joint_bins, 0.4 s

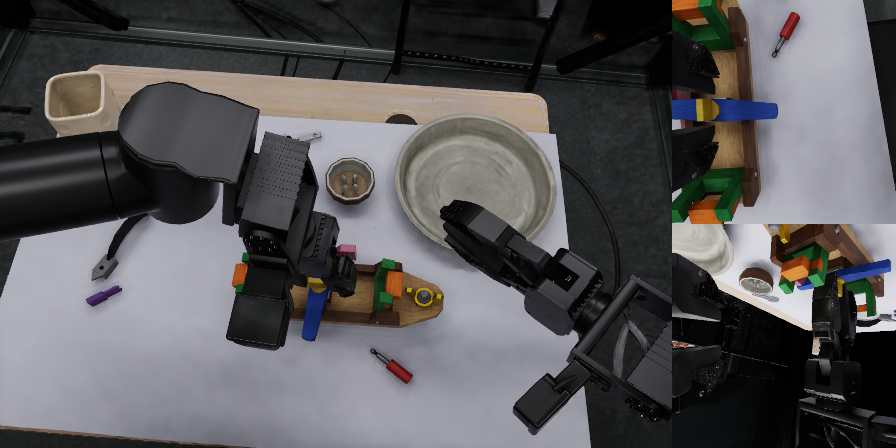R joints -101 -82 133 -139 31 14 -10, 415 -92 203, 62 75 -24, 5 27 96, 26. L joints -90 40 -100 -107 -14 -28 -71, 369 60 91, -2 -13 -99, 12 98 -13, 33. Camera 155 21 759, 41 3 -91, 7 -100 0

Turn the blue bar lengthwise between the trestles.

128 128 128 128 128 128 128 79 130 127 127 130 125 128 130 105
